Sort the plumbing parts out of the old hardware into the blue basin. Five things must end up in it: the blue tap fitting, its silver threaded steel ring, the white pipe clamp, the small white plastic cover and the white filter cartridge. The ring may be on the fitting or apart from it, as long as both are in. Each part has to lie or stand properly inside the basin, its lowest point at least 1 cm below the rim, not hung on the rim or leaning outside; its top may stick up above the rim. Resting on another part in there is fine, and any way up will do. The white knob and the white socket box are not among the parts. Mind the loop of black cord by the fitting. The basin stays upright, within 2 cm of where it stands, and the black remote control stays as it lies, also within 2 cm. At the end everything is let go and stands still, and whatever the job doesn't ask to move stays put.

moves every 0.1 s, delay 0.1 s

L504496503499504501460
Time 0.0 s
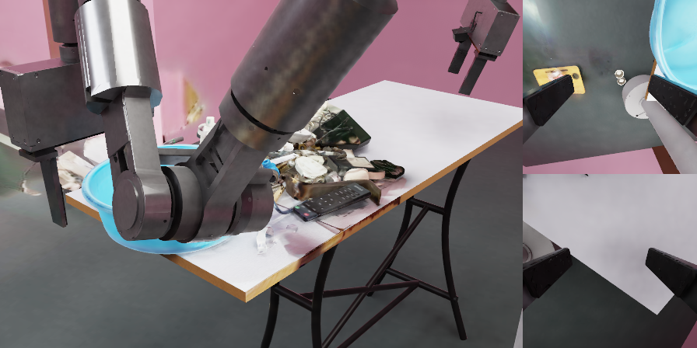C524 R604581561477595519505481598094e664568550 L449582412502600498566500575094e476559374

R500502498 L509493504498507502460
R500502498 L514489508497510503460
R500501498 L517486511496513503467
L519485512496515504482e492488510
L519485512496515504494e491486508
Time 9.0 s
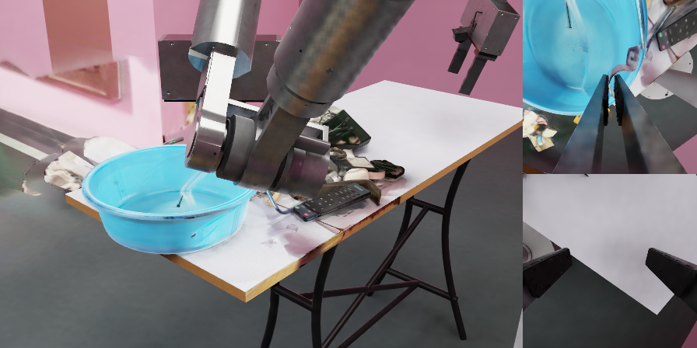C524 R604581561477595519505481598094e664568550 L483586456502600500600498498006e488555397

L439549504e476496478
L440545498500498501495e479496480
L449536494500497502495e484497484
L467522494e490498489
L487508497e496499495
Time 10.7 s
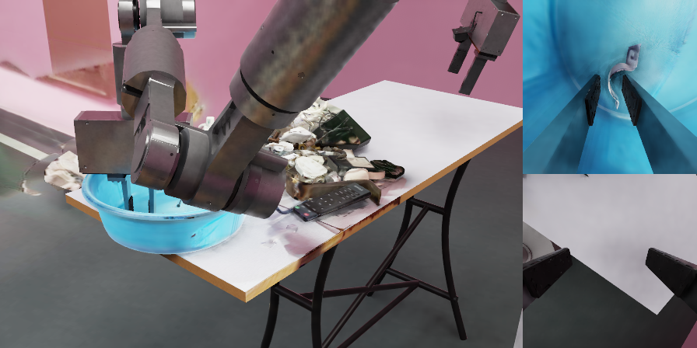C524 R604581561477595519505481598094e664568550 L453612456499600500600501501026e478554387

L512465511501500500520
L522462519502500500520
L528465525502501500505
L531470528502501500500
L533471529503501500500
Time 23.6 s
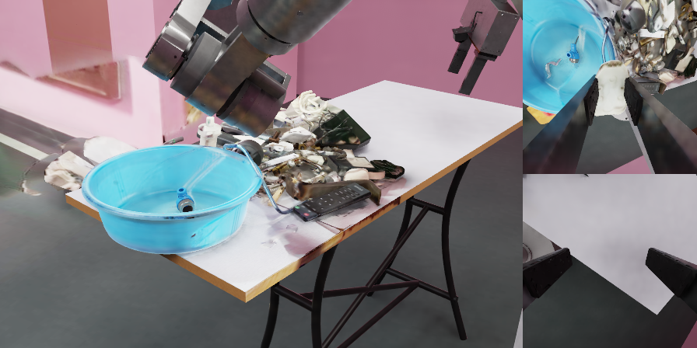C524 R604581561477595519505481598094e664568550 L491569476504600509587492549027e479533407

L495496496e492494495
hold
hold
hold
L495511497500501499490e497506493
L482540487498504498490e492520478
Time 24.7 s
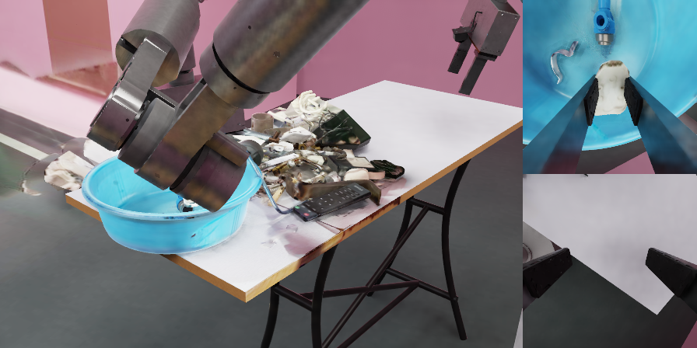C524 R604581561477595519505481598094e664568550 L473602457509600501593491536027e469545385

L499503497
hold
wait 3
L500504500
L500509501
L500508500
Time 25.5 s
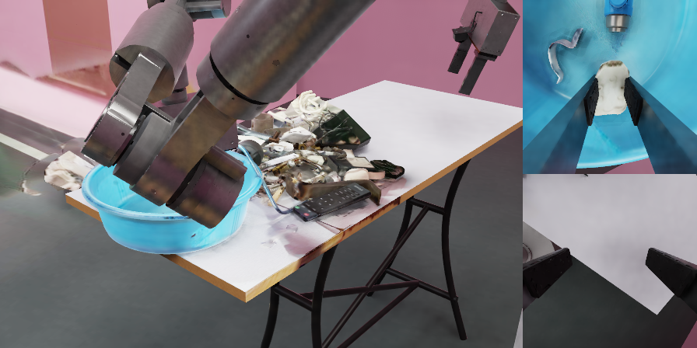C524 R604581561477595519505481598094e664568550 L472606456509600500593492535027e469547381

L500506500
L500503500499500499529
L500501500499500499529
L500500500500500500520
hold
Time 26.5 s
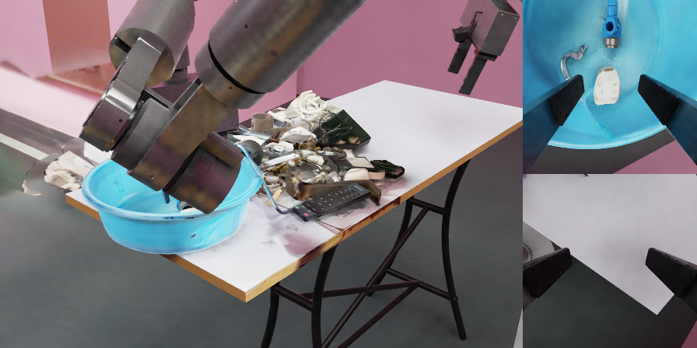C524 R604581561477595519505481598094e664568550 L472597460506600506593492535070e468544384

L501470542516500508500
L502473541516500508500
L501474539515500508500
L501485522508500504500
L501497504e505504503
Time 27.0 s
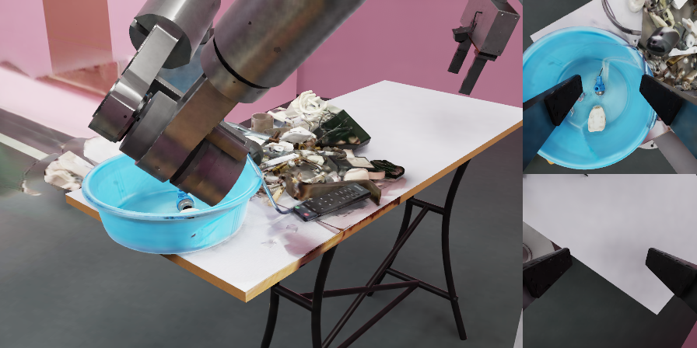C524 R604581561477595519505481598094e664568550 L472583480492595532594496534072e469544387

Le504505501
hold
hold
hold
L500502508501499500500e503501503
L500507527504499501500e508501511
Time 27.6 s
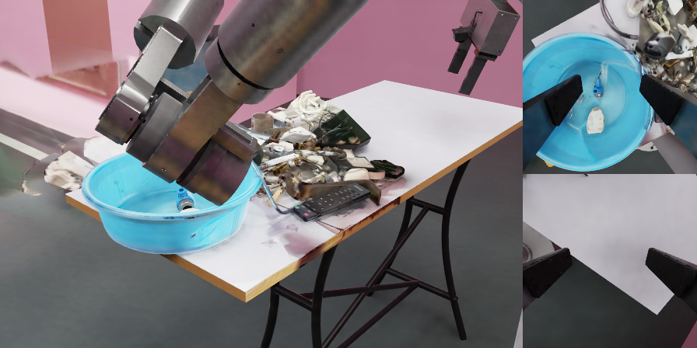C524 R604581561477595519505481598094e664568550 L472582482492594534594496534072e471544389

L501512549507498502500e515500520
L502515564509498503500e521499527
L504516571510499504500e525497532
L505514569510501506500e526496531
L505512559508502507500e525495528
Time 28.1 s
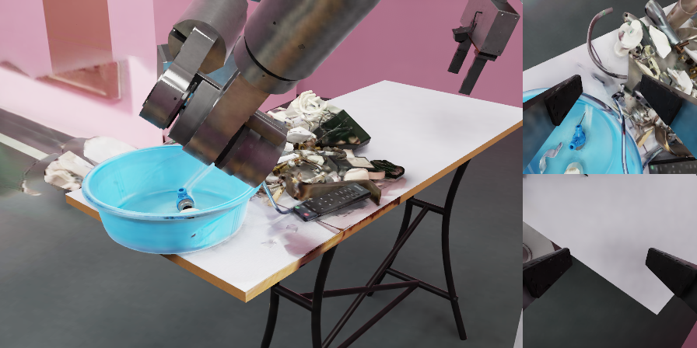C524 R604581561477595519505481598094e664568550 L473589512486587547593496536072e480544400

L507507546507502505500e521495522
L505505528504501503500e513497513
L503501511e505499505
L500500502
hold
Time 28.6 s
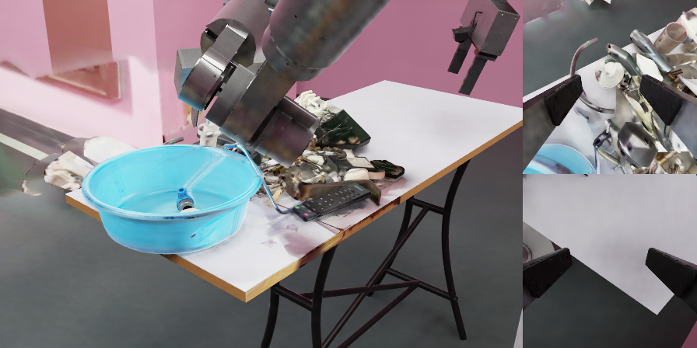C524 R604581561477595519505481598094e664568550 L475592529481582554594499533072e488542409

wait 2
L499507505e503500503
L495522516e510496510
L493532521e514494515
L496525515e512495511
L499510507e505498505
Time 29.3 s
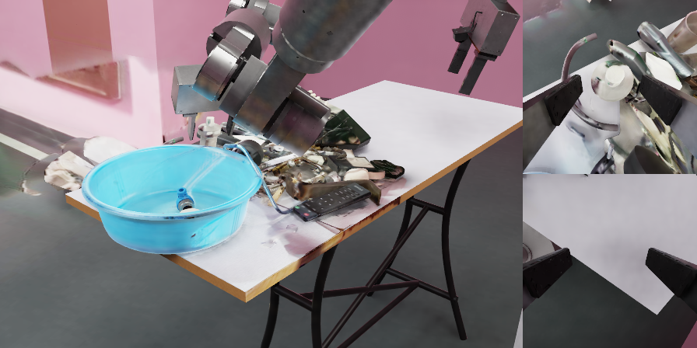C524 R604581561477595519505481598094e664568550 L473601534481582554594500533072e491541412

L500502501
hold
hold
hold
L500500500500500500460
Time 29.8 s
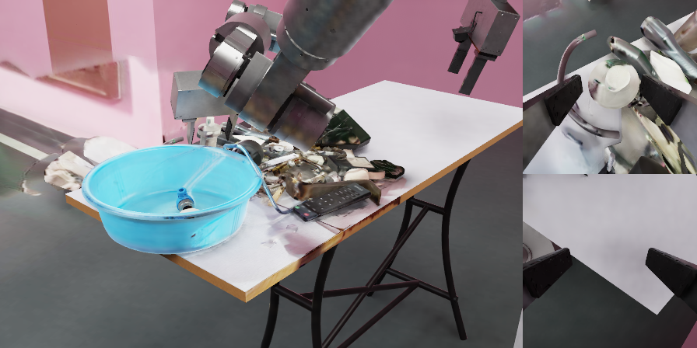C524 R604581561477595519505481598094e664568550 L472604535481582554594500534072e493540414

L500500500500500500460
L500500500500500500460
L500500500500500500463
L500500500500500500470
L500500500500500500470
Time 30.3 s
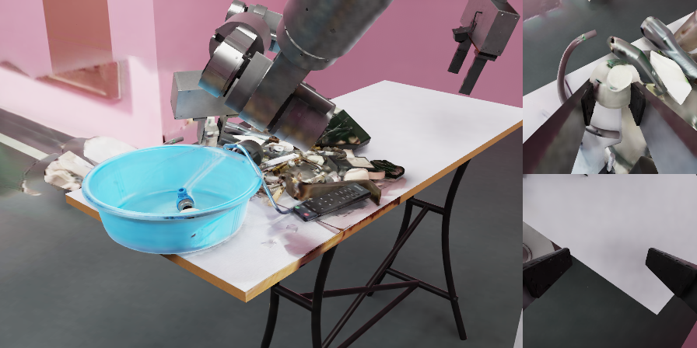C524 R604581561477595519505481598094e664568550 L472604535481582554594500534030e493540414

L500500500500500500470
L500485500
L500471500
L497457493
L494451486
L489457472500497500490
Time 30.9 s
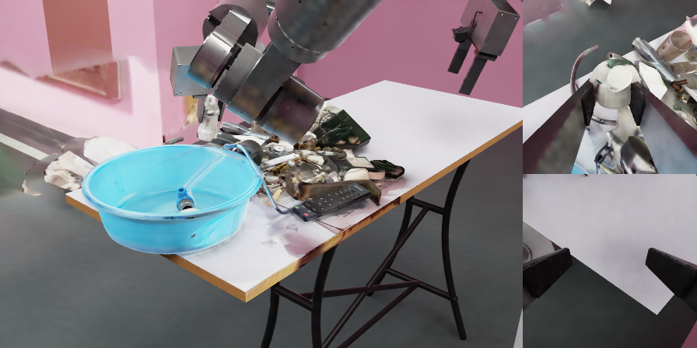C524 R604581561477595519505481598094e664568550 L472592534481582554594500533030e490537413

L484464461500496500490
L483469458500497500490
L482470456500496500490e481509474
L482471456500496500490e484508477
L482472455500496500490
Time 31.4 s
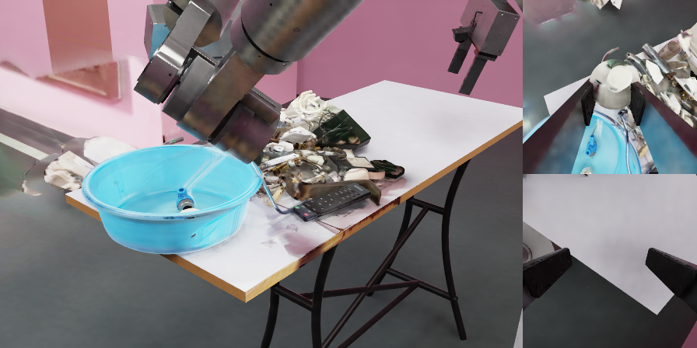C524 R604581561477595519505481598094e664568550 L464570513478582553592500539030e477538401

L482472459500496501490
L484474462500497500490
L491485479
L497496495
hold
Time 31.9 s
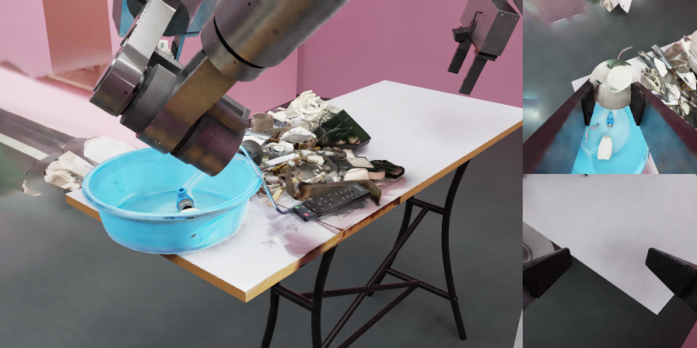C524 R604581561477595519505481598094e664568550 L457558495475581552590500544030e469539390

hold
L496513495500499500490e501508493
L487544482500496500490e503529473
L481577466500494499490e506549451
L481593452499495499490e511556436
L488584450498496500490e513546439
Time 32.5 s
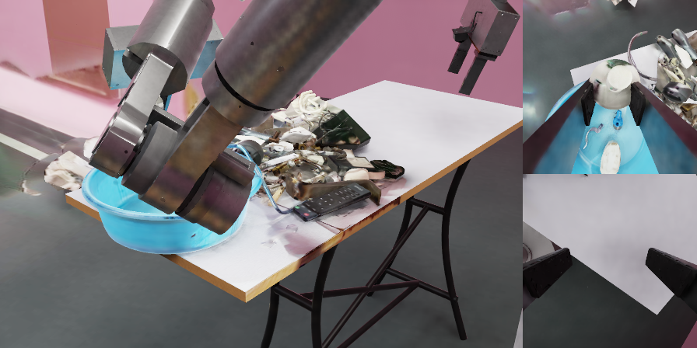C524 R604581561477595519505481598094e664568550 L451581486473582551587499549030e471551379

L495555464e510529457
L499523484e505511482
L500504497
hold
hold
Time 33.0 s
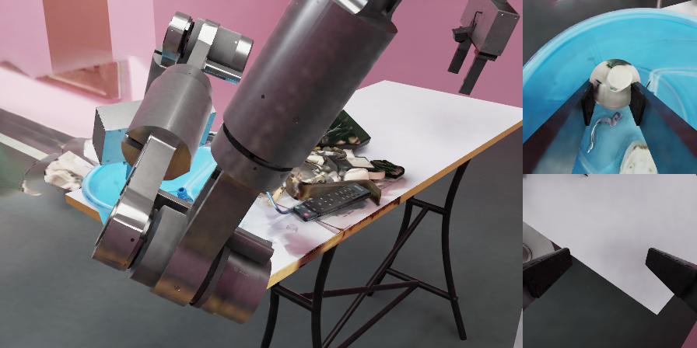C524 R604581561477595519505481598094e664568550 L449600474471582549586500551030e474563363

hold
L499505500
L499509500500500501490
L500508500
L500506499
L500503500500500500532
L500501500500500500532
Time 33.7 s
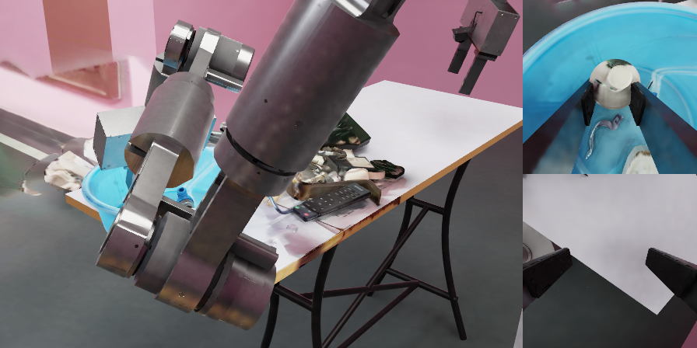C524 R604581561477595519505481598094e664568550 L449602474471582550586500551030e475564362

L500500500500500500522
hold
L504488493
L508476487
L508463485500500500518
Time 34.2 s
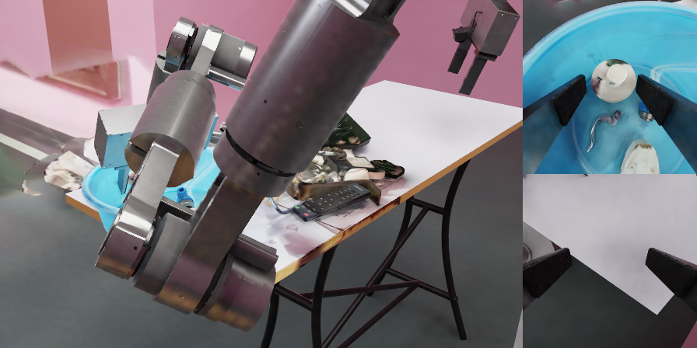C524 R604581561477595519505481598094e664568550 L450600472471582549586500551062e474563362

L508453485500500500518
L506450491500500500505
L503452495
L500471499
L500493500
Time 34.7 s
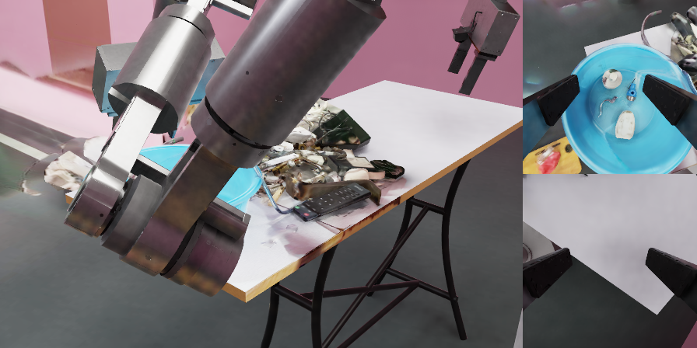C524 R604581561477595519505481598094e664568550 L453576467471582549586500551080e469556365

hold
hold
hold
hold
hold
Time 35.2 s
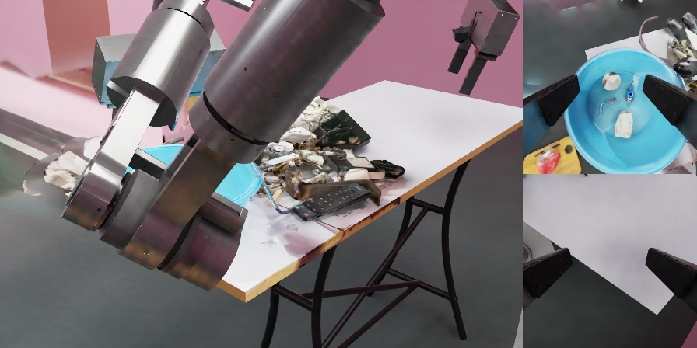C524 R604581561477595519505481598094e664568550 L453575467471582550586500551080e468555366

hold
hold
hold
hold
hold
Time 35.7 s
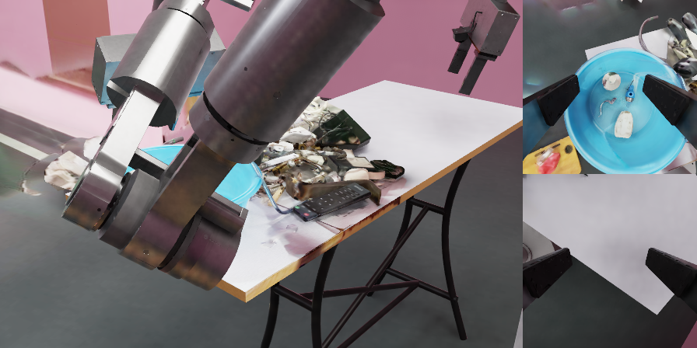C524 R604581561477595519505481598094e664568550 L453575467471582550586500551080e468555366

hold
hold
hold
hold
hold
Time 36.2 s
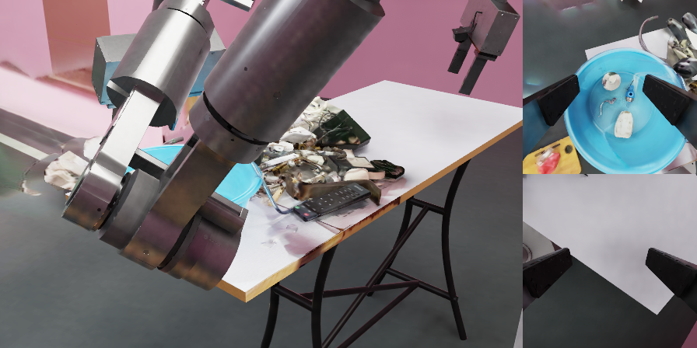C524 R604581561477595519505481598094e664568550 L453575467471582550586500551080e468555366

done
